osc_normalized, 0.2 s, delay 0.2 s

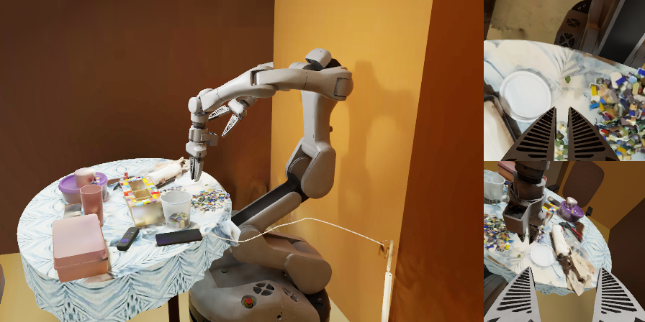R 378 -269 228, 79 0 -62, 33 -85 42, 119. L 526 -112 50, 10 -6 -99, -28 96 -8, 21. Camera 951 1692 802, -32 -88 -34, -94 34 0

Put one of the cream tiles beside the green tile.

[0.000, 0.000, 0.000, 0.000, 0.000, 0.000, -0.98, 0.049, 0.196, -0.023, 0.025, -0.016, -0.239, 0.65]
